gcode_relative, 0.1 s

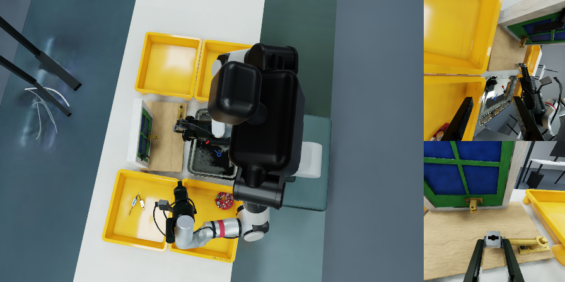R 336 -41 92, 87 -4 -48, -3 -100 2, 24. L 269 247 144, 23 -67 -71, 24 -67 70, 63. Camera 127 276 1457, 3 -20 -98, -99 -14 0

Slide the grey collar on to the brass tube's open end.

T1 G91 G1 X-0.2 Y-1.0 Z0.0 A0.0 B0.0 C0.0 S0.0
T2 G91 G1 X0.0 Y0.0 Z0.0 A0.0 B0.0 C0.0 S62.5
